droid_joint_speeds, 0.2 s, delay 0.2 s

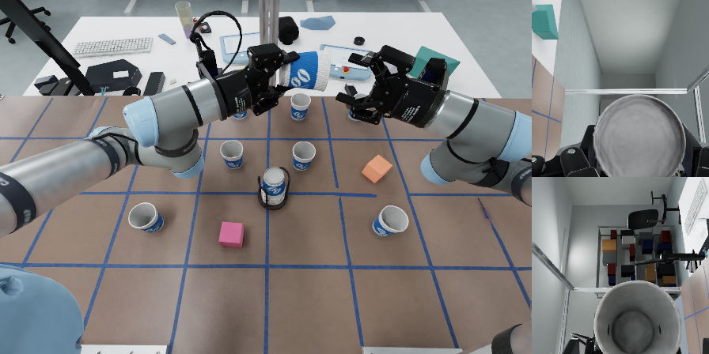R joints 72 -70 108 -223 -12 94, 606 -150 426, 49 87 0, 0 0 -100, 87. L joints -97 -115 -99 33 38 -88, 627 -50 426, 52 -85 -2, 0 -2 100, 62. Camera 201 0 734, 49 0 -87, 1 -100 0

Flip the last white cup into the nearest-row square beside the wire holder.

[0.00, 0.00, 0.00, 0.00, 0.00, 0.00, 0.00, 0.00, 0.00, 0.00, 0.00, 0.00, 0.00, 0.30]
